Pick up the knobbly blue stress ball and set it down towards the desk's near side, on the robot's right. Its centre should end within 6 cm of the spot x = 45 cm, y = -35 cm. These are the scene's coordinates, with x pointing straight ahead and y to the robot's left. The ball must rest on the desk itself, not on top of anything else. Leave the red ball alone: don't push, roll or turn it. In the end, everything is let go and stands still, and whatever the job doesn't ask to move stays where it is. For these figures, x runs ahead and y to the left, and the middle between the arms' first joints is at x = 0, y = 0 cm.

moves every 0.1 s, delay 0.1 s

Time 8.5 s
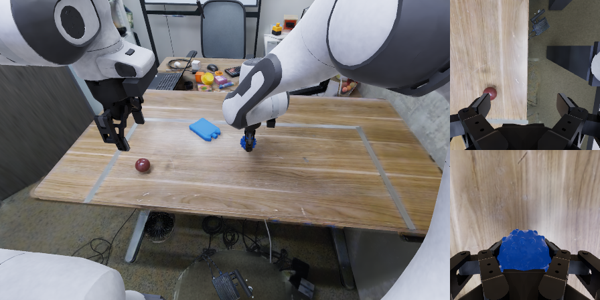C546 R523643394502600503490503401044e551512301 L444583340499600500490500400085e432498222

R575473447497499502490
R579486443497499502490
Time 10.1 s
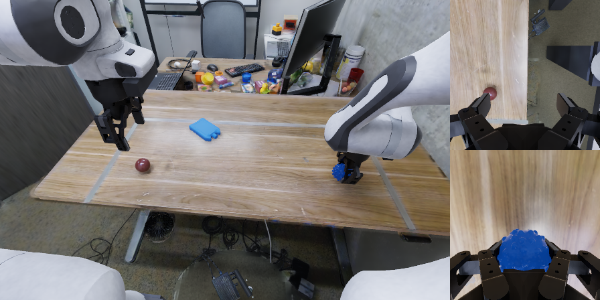C546 R596651357502600500490500401044e573501286 L444583340499600500490500400085e432498222

R499520497
R500513499
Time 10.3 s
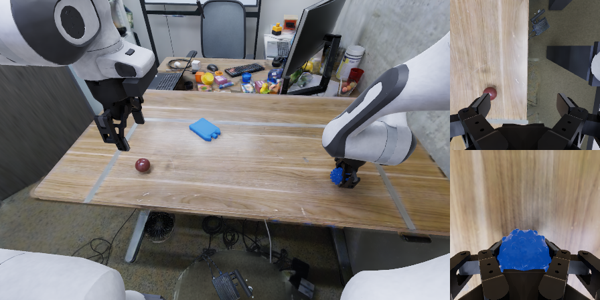C546 R595654356502600500490500400044e573503289 L444583340499600500490500400085e432498222

R500508500
R501505500
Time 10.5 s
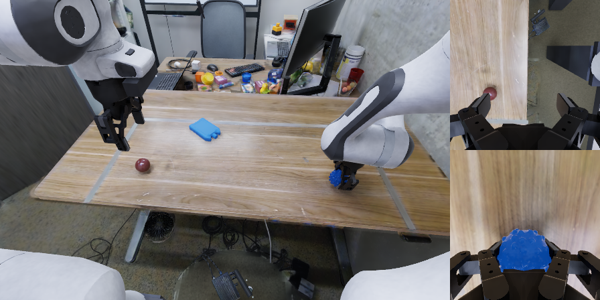C546 R595656356501600500490500400044e574504290 L444583340499600500490500400085e432498222

R501503500
R501502499
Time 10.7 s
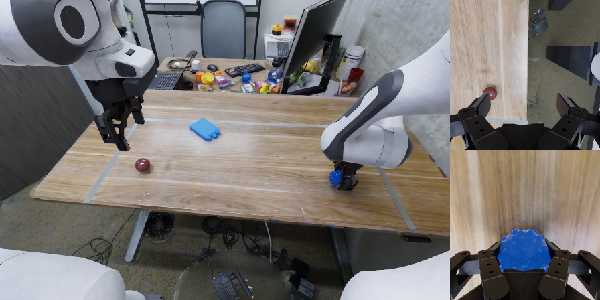C546 R596656356501600500490500400044e574504290 L444583340499600500490500400085e432498222

R500502499
R500502499
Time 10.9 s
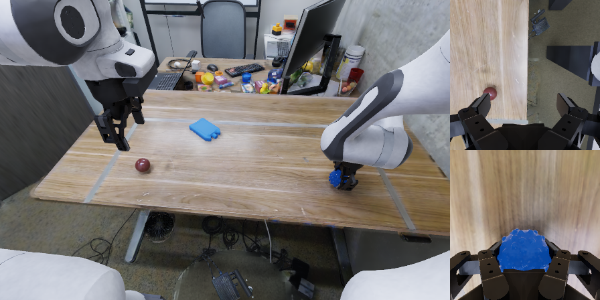C546 R596656357501600500490500400044e574504290 L444583340499600500490500400085e432498222

R500502498
hold
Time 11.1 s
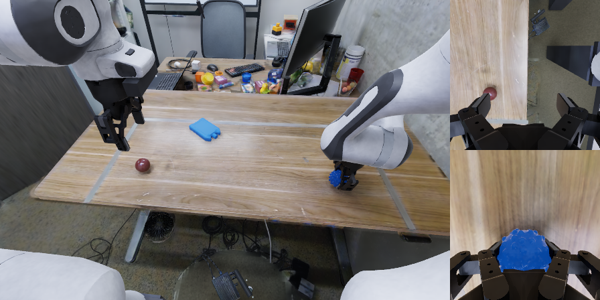C546 R596656357501600500490500400044e574504290 L444583340499600500490500400085e432498222

hold
hold
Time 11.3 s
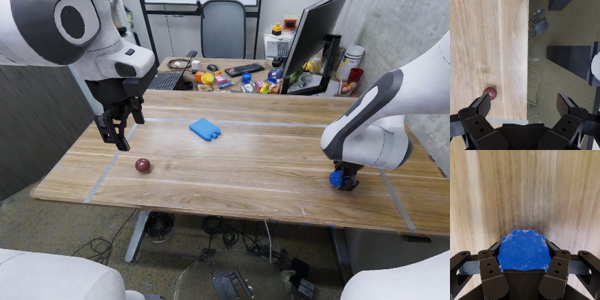C546 R596657356500600500490500400044e574504290 L444583340499600500490500400085e432498222

R498499500
R498499500
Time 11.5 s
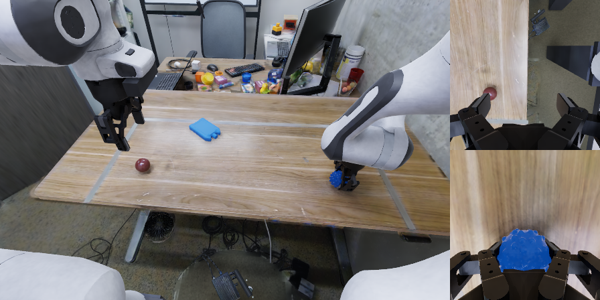C546 R596657356500600500490500400044e574504290 L444583340499600500490500400085e432498222

R498499500
hold
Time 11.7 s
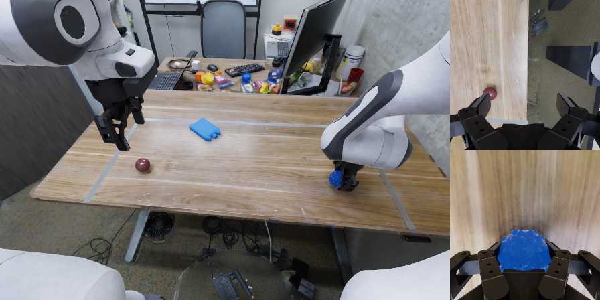C546 R596657356500600500491500400044e574504290 L444583340499600500490500400085e432498222

hold
hold
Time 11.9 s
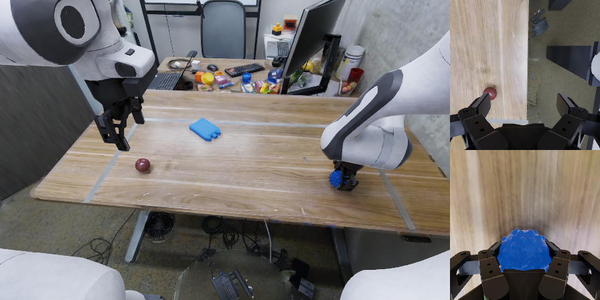C546 R596657356500600500491500400044e574504290 L444583340499600500490500400085e432498222

hold
R500499499500500500540
R500498499500500500540
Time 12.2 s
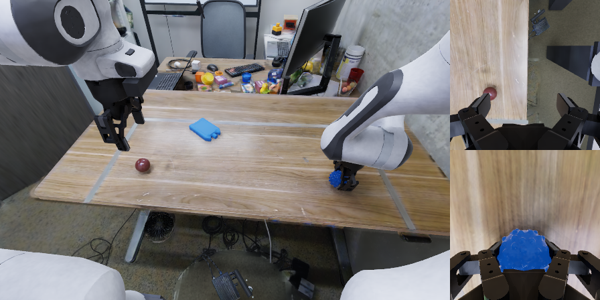C546 R596657356500600500491500400044e574504290 L444583340499600500490500400085e432498222

R500498499500500500540
R500498499500500500533
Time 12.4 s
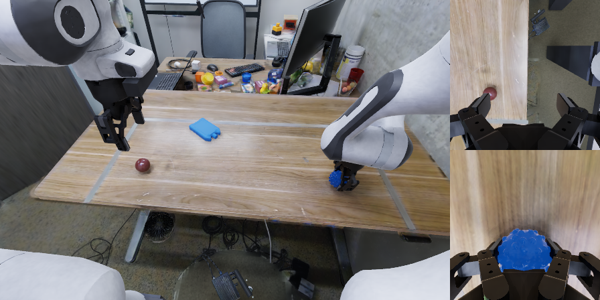C546 R596657356500600500491500400062e574504290 L444583340499600500490500400085e432498222

R500496499500500500523
R500495499500500500514
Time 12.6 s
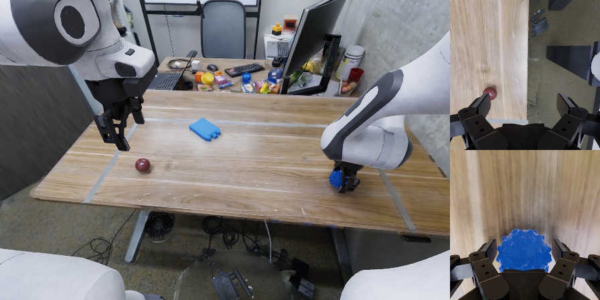C546 R596657356500600500491500400080e574504290 L444583340499600500490500400085e432498222

R500486499500500500505
R499477499
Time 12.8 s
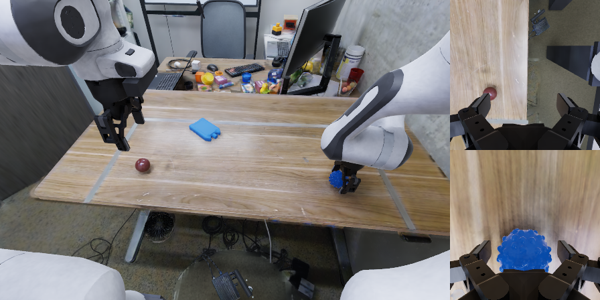C546 R596656357500600501490501400085e574504290 L444583340499600500490500400085e432498222

R499459498
R498443495
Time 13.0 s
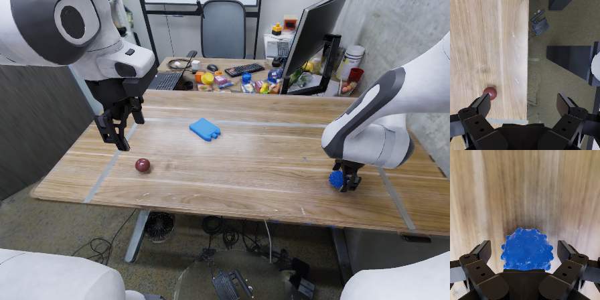C546 R596653358501600502491502400085e574502288 L444583340499600500490500400085e432498222

R498433494
R497430492
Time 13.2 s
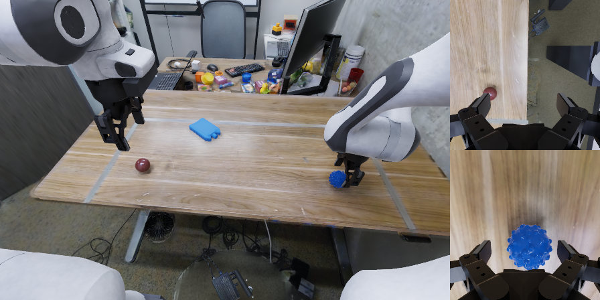C546 R596645359501600502491502400085e572499282 L444583340499600500490500400085e432498222

R497442490
R496456489
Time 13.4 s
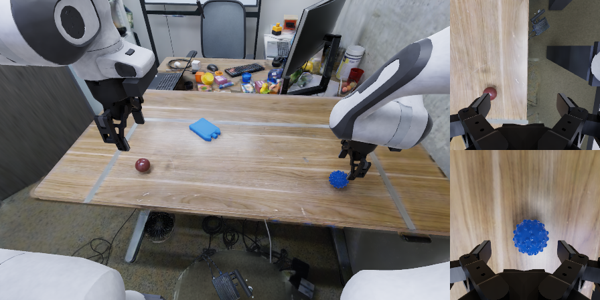C546 R597635359501600502491502400085e569496275 L444583340499600500490500400085e432498222

R496475489
R496489490497500501500
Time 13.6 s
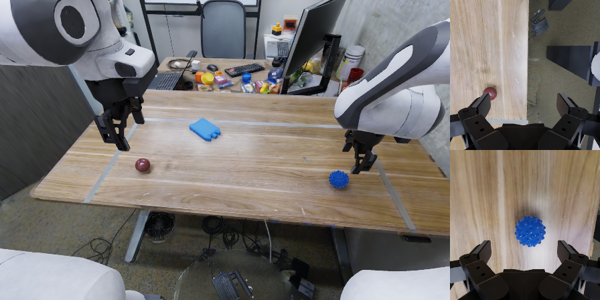C546 R596630359501600503491503400085e568494271 L444583340499600500490500400085e432498222

R497497491497500501500
R497500492497500501500
